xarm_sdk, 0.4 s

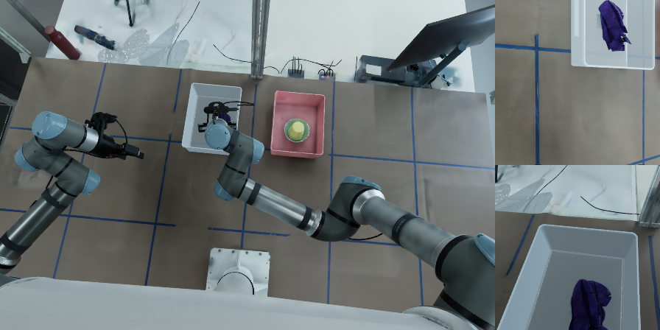R 608 122 235, 48 15 -86, 15 -98 -9, 87. L 430 404 321, -2 -42 -91, -3 -91 42, 87. Camera 174 -28 1313, 24 1 -97, 6 -100 0
right.set_servo_cartesian([608.3, 122.3, 235.4, -174.1, -29.6, 5.7])
right.set_gripper_position(844)
left.set_servo_cartesian([430.0, 403.6, 320.6, 155.1, 0.0, -2.2])
left.set_gripper_position(845)

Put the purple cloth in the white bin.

right.set_servo_cartesian([608.4, 124.4, 233.0, -174.1, -29.5, 5.8])
right.set_gripper_position(850)
left.set_servo_cartesian([430.0, 403.6, 320.4, 155.1, 0.0, -2.2])
left.set_gripper_position(850)
